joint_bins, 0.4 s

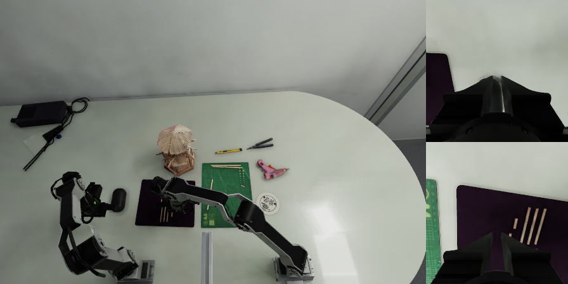R joints 63 136 109 -56 0 56, 223 137 41, 4 10 -99, -11 99 10, 12. L joints 36 85 54 -59 -1 36, 192 428 95, -1 0 -100, 2 100 0, 12. Camera -106 -19 1015, 56 0 -83, -2 -100 -2

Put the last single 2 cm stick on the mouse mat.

105 104 93 133 124 67 58 128 128 128 128 128 128 35
